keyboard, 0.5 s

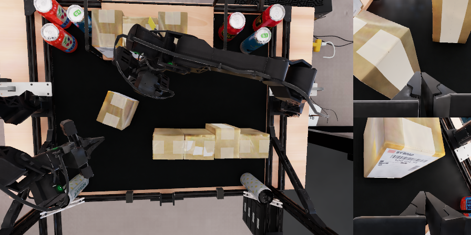R -104 601 69, -66 69 -30, -74 -54 40, 0. L -201 609 -117, 75 60 29, 22 18 -96, 0. Camera 751, 7 99 -8, 100 -7 0

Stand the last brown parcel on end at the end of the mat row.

R> a15 f30 s28 k9 l2 L> d11 f17 w30 i3 q5
